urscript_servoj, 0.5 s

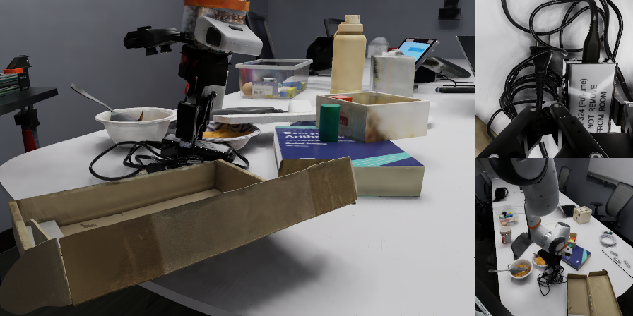R joints -13 38 7 -129 -6 155 9, 455 -36 28, -21 5 -98, 21 98 1, 46. Camera 505 -665 210, 4 95 -30, 100 -4 0
servoj([-0.2283, 0.6668, 0.1136, -2.2445, -0.1026, 2.6979, 0.1569])
rq_move(122)

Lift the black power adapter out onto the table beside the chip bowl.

servoj([-0.2376, 0.7534, 0.1219, -2.0642, -0.0935, 2.5871, 0.1278])
rq_move(238)
